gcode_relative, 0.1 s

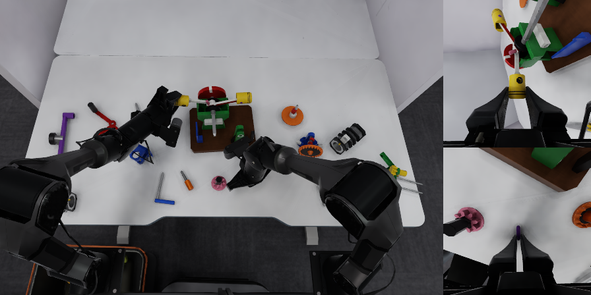R 246 -93 12, 0 0 -100, 51 -86 0, 6. L 428 124 158, 79 -49 -37, -27 27 -92, 32. Camera -1 3 849, 39 -1 -92, 1 -100 2

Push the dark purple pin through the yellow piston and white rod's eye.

T1 G91 G1 X0.0 Y1.6 Z11.8 A0.6 B0.3 C-0.3 S0.0
T2 G91 G1 X0.0 Y0.0 Z0.0 A0.0 B0.0 C0.0 S0.0
